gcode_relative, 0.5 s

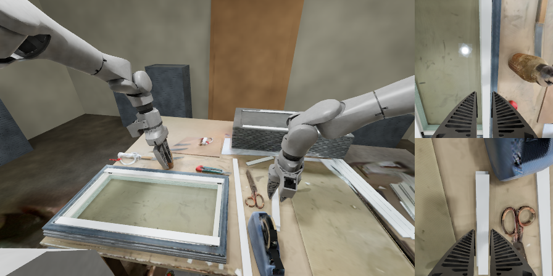R 220 -235 30, 17 -5 -98, 29 96 0, 32. L 325 208 120, -2 -20 -98, 99 -14 0, 32. Base. Camera -234 28 573, 86 1 -51, 1 -100 -1

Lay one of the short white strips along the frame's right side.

T1 G91 G1 X0.3 Y-0.3 Z0.3 A0.0 B0.0 C0.0 S33.4
T2 G91 G1 X-1.5 Y-2.2 Z2.9 A-0.2 B-0.2 C-0.2 S33.6
